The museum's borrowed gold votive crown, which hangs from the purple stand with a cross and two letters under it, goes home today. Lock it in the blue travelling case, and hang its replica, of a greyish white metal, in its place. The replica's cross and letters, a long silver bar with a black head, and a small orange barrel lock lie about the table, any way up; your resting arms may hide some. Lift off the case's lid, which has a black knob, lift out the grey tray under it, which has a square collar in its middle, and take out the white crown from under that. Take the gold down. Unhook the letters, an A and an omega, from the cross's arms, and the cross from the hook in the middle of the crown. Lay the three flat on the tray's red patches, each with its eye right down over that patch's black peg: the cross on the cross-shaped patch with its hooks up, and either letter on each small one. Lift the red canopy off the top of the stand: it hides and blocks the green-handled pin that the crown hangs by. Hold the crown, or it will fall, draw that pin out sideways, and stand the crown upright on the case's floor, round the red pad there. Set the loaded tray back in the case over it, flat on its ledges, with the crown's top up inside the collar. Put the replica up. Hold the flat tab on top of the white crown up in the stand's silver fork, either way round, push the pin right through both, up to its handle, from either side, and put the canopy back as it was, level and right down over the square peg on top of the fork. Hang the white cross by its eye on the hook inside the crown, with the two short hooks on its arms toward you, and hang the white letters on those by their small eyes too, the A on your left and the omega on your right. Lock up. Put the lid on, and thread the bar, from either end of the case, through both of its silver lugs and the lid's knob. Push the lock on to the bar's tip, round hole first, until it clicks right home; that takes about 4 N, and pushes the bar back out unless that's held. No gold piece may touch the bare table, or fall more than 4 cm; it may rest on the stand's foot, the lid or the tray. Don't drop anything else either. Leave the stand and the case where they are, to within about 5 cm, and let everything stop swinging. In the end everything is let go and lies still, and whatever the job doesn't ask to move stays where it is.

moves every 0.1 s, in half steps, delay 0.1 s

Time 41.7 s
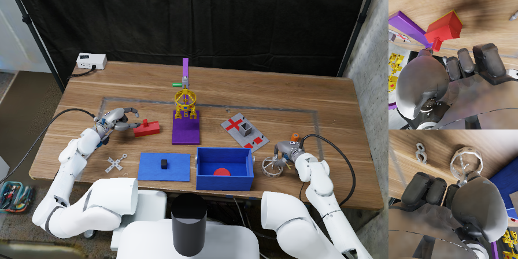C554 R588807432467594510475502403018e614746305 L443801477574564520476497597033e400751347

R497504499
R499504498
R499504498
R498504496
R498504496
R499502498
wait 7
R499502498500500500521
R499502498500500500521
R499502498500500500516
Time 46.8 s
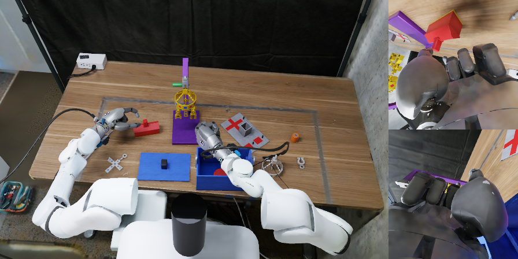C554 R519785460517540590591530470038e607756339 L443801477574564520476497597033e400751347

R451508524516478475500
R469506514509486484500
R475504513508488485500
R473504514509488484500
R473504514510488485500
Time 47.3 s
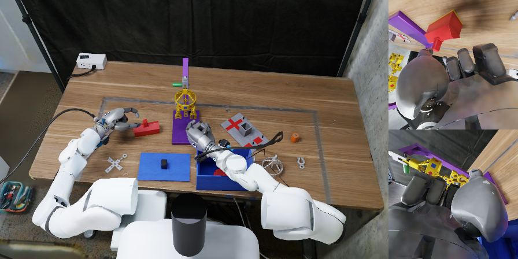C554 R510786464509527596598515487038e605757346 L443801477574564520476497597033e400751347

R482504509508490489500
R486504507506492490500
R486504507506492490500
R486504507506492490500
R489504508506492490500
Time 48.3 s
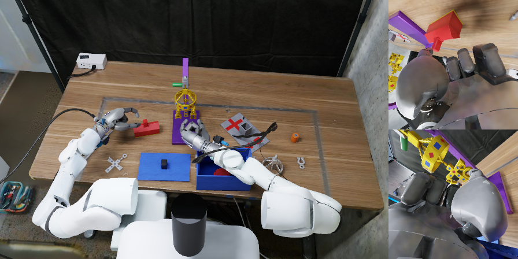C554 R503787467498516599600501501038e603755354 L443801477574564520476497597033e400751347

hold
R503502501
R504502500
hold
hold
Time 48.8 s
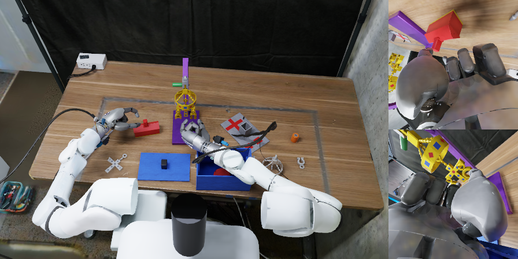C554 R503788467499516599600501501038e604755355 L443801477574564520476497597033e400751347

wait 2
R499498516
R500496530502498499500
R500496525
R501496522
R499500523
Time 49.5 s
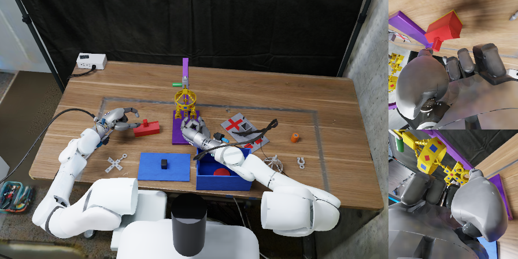C554 R503788471498516599600500502038e603754357 L443801477574564520476497597033e400751347

R499498519e498490522
R499498516e500488521
R499500514
R499504516
R498502508500500500461
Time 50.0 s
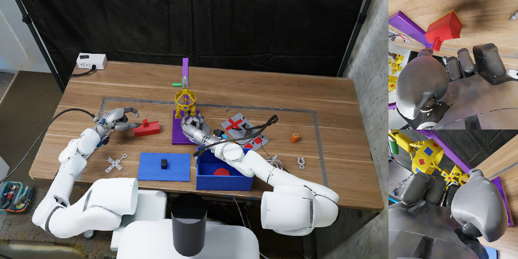C554 R503788475498515599600500502038e602753361 L443801477574564520476497597033e400751347

R496500502500500500461
R497500499500500500478
R497498499500500500478
R497498499500500500478
R499496498496500500490
R501496497494500501490
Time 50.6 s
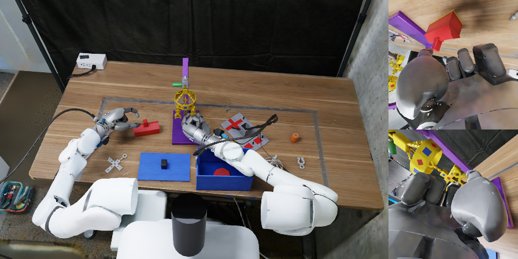C554 R503788476498516599600500502025e602753361 L443801477574564520476497597033e400751347

R506492499493500499490
R509494500493500499490
R507490501493500499490
R506492499493500499490
R504492500
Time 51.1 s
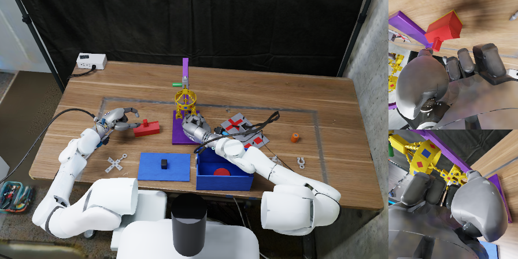C554 R504788475498523597600500502025e603751362 L443801477574564520476497597033e400751347

R503494501
R503496501
hold
hold
hold
hold
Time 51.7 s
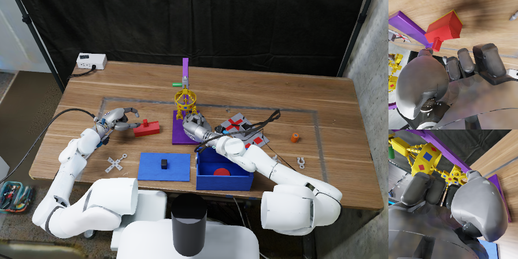C554 R505787475498524597600500502025e604751362 L443801477574564520476497597033e400751347

hold
R500500500499500503490
hold
R502500499500500504490
R501504497498500505490
R501504497
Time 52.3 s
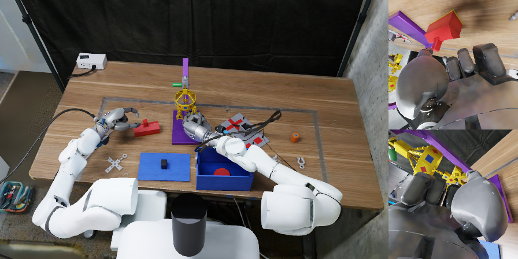C554 R504786475498524597600502502025e604751361 L443801477574564520476497597033e400751347

R501502497498500505490
R500498496
R502498490
R500496487
R498492483
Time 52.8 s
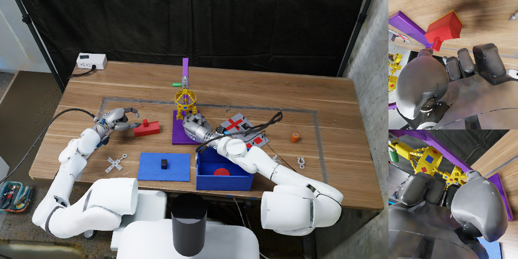C554 R505786474497525597600504502025e605751360 L443801477574564520476497597033e400751347

R498492483
R498492483
R498496488
R498498488
R500498487
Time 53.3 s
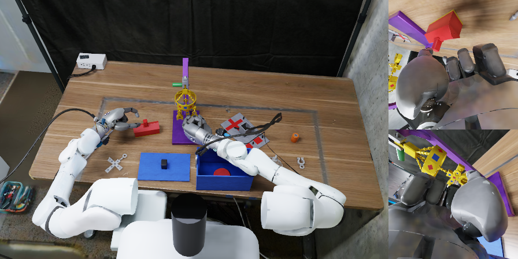C554 R504785471497525597600504502025e606751359 L443801477574564520476497597033e400751347

R501498484
R500498487
R498498492
R498498496
hold
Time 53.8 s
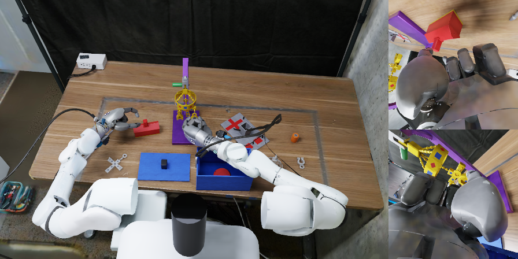C554 R504784468497525597600504502025e608750357 L443801477574564520476497597033e400751347

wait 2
R522506491487506509490
R545512483474514516490
R560516484470516516490
R561514486471516518490
R565516495471516518490
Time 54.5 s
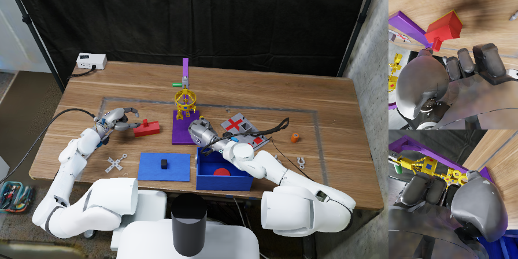C554 R513787465502541591599515492025e612748354 L443801477574564520476497597033e400751347

R566520501470516516490
R568520505470516516490
R567518507472516515490
R571520505472516515490
R574524504470516516490
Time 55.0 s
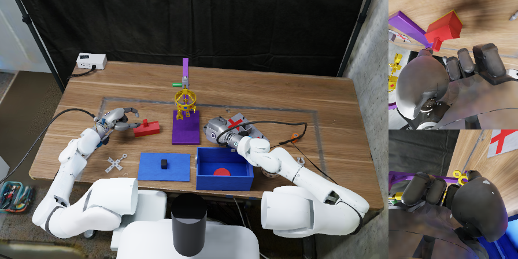C554 R529792465505565576593525473025e618742350 L443801477574564520476497597033e400751347

R576524503470516516490
R576524503472516515490
R574524504472516515490
R575528505470518516490
R576526507470518516490
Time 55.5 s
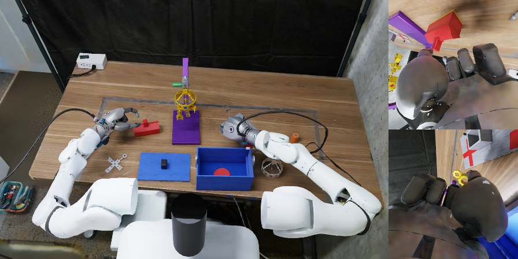C554 R546799464502584554584528453025e623736348 L443801477574564520476497597033e400751347

R575524510471516518490
R575522510473516517490
R576524512472518515490
R571526510470518516490
R567526512470518516490
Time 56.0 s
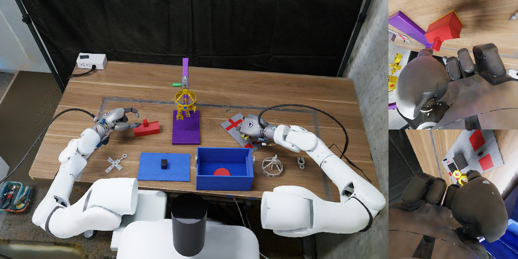C554 R563806464494595529572524435025e624732351 L443801477574564520476497597033e400751347

R541516510482510509490
R533518512486510507490
R525522509483510511490
R532526510481510510490
R521516509489506506490
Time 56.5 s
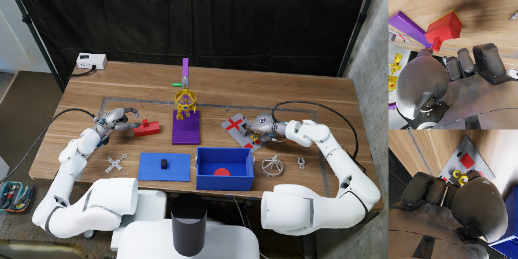C554 R573812466487598513563518424025e622733356 L443801477574564520476497597033e400751347

R513512511491506505490
R509516509490506507490
R509516509490506507490
R509514509491504505490
R506512508493504504490
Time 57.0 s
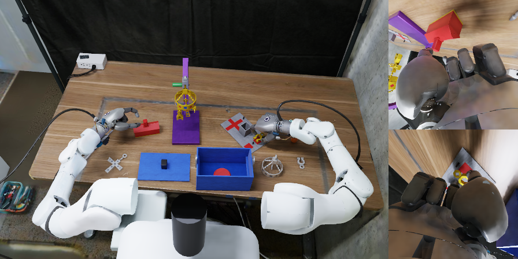C554 R577815467482598505558514420025e619734362 L443801477574564520476497597033e400751347

R507510510493504504490
R508512507493504504490
R504508507495504503490
R502504504
hold
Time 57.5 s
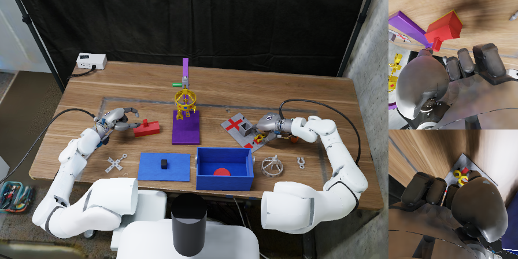C554 R578818469480598500555512417025e616734366 L443801477574564520476497597033e400751347

hold
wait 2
R496504502
R498508505502500499490
R499508503
R501506502
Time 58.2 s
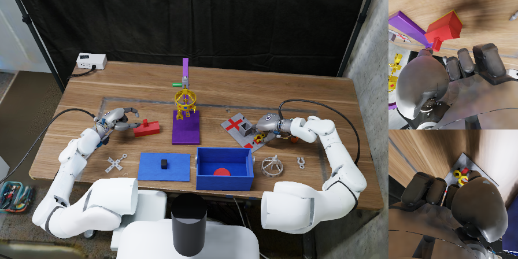C554 R578819469480598501555512418025e616735366 L443801477574564520476497597033e400751347

R500512500
R499516498
R500512500
R500512500
R500514500
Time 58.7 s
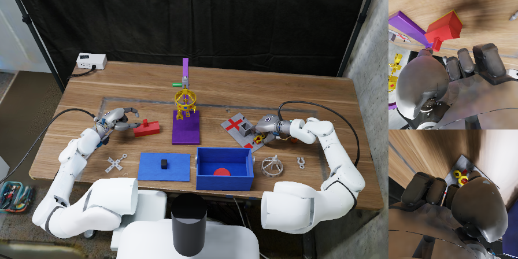C554 R578821469480598501555512418025e615735367 L443801477574564520476497597033e400751347

R500510500
R502508499
R503508496
R503508496
R503508496
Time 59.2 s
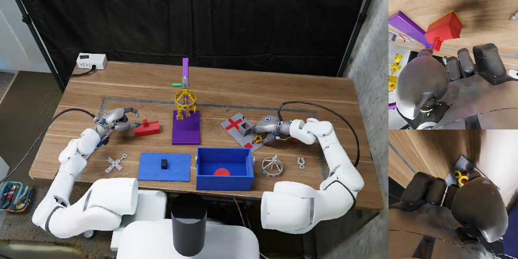C554 R578821470479598501555513418025e615736367 L443801477574564520476497597033e400751347

R503508496
R503508496
R503508496
R503508496
R503506496
R503504496
R503504496500502500514
R503504496500500500512
R503504496499500498512
R503506494
R503508494
R503506494
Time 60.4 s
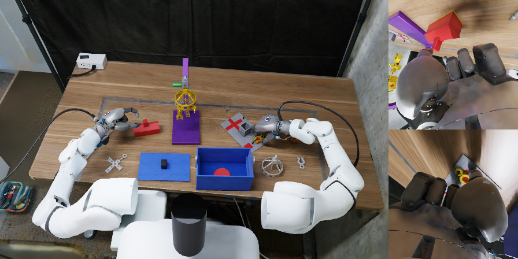C554 R578821470480598502555513417032e615735367 L443801477574564520476497597034e400751347

R502506495
R502476495
R502448495
R488432502512494496507
R473430505522490491507
R451446497527484486500
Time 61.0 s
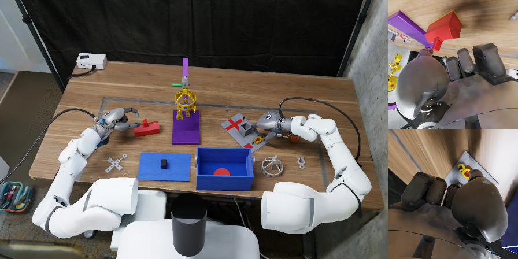C554 R578813469483598504557513419037e619733363 L443801477574564520476497597034e400751347

R435454493530482484500
R422460494533482485500
R419464493531482486500
R438476494520488491500
R441476500519488492500
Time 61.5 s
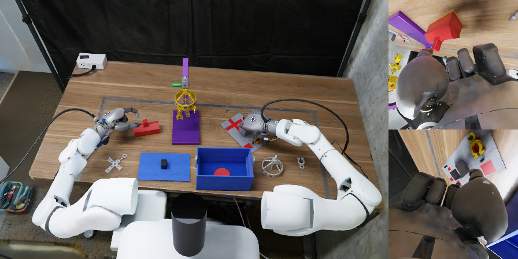C554 R563805467495596526570522432038e623733354 L443801477574564520476497597034e400751347

R437474504523488488500
R435476501520488491500
R429480495520488491500
R428478497523486488500
R429478495519486492500
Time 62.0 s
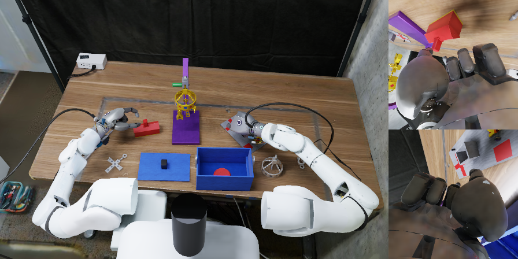C554 R551802467503590543578524443038e621736352 L443801477574564520476497597034e400751347

R430478496519488492500
R429478499523488488500
R426478494520488491500
R429480495520488491500
R427478498523486488500
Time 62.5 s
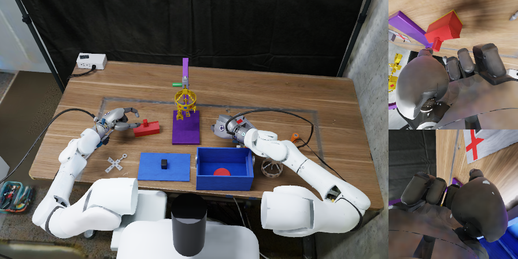C554 R536798466507581559586524456038e618741353 L443801477574564520476497597034e400751347

R429480495519488492500
R429478499520488491500
R427476503525486487500
R431478498520488491500
R432478500520488491500
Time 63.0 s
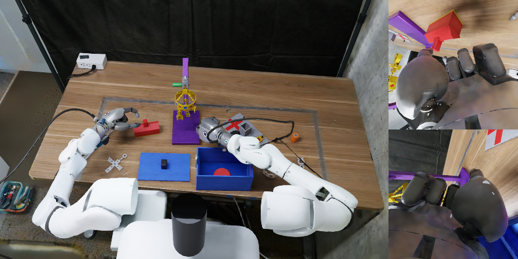C554 R520796466509567573593521470038e612747356 L443801477574564520476497597034e400751347

R428478502523486488500
R439482501518488491500
R442484501519488490500
R438482506525486487500
R444484500518488491500
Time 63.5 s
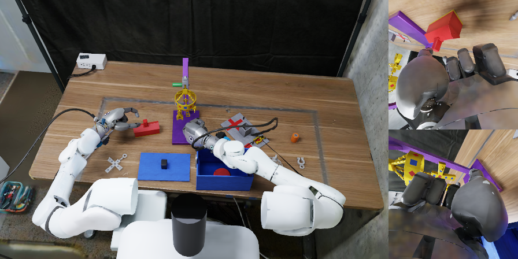C554 R505792466508552585598514483038e605751359 L443801477574564520476497597034e400751347

R454486502516490492500
R459484508518490491500
R458486506517490493500
R467486506513492495500
R473488505511494494500
